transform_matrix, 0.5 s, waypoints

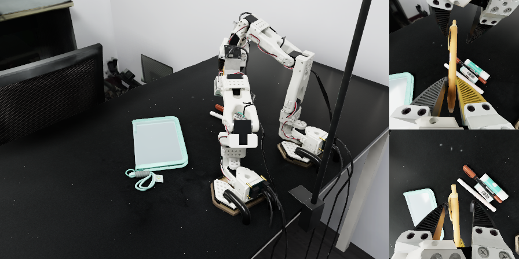R 215 -69 151, 36 8 -93, -61 -74 -29, 32. L 156 -21 137, 62 -51 -59, -64 -77 -1, 9. Camera -404 556 587, 63 -52 -58, -64 -77 0
right matrix: 0.707 -0.611 0.356 0.215 -0.673 -0.736 0.075 -0.069 0.216 -0.293 -0.931 0.151; gripper: 0.032
left matrix: 0.451 -0.641 0.621 0.156 -0.385 -0.768 -0.512 -0.021 0.805 -0.008 -0.593 0.137; gripper: 0.009

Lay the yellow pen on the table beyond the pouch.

right matrix: 0.564 -0.583 0.585 0.217 -0.747 -0.662 0.060 -0.097 0.352 -0.471 -0.809 0.190; gripper: 0.034
left matrix: 0.509 -0.549 0.663 0.162 -0.334 -0.836 -0.435 0.007 0.793 0.000 -0.609 0.130; gripper: 0.000
